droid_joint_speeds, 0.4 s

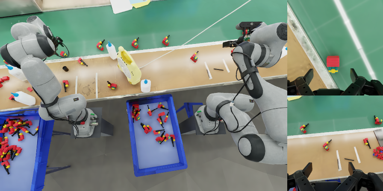R joints -5 -64 -5 -159 0 123 -9, 347 -528 410, 48 1 -88, 0 -100 -1, 89. L joints 18 33 7 -105 -6 137 -41, 590 738 66, 0 -1 -100, 93 -37 0, 90. Camera -221 25 1179, 32 -1 -95, -3 -100 0

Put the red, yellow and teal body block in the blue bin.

[0.00, 0.00, 0.00, 0.00, 0.00, 0.00, 0.00, 0.00, 0.00, 0.12, 0.00, 0.02, -0.01, 0.11, 0.01, 0.33]
